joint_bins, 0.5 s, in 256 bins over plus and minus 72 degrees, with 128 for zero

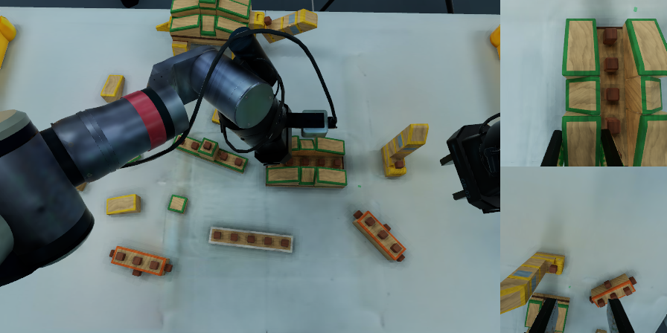R joints -26 -70 17 -116 -64 86 29, 285 -329 152, 0 0 -100, -98 -18 0, 47. L joints -71 18 -57 -55 68 55 137, 379 -69 38, 0 -43 -90, -100 1 0, 31. Camera 154 0 623, 29 0 -96, 2 -100 1

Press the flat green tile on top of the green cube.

128 128 128 128 128 128 128 254 128 129 128 128 128 128 128 255
